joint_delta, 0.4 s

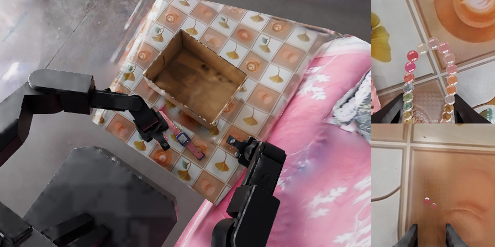R joints -66 36 79 -39 11 73 -19, 514 -343 13, -2 31 -95, 100 6 0, 25. L joints 60 -10 -86 70 49 -49 -65, 403 -36 13, -4 -13 -99, -93 37 -1, 49. Camera 344 -215 947, 16 11 -98, 55 -84 -1

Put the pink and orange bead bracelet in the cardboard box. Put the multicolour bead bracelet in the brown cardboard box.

R489515484468473527539491 L513490508527542505466489
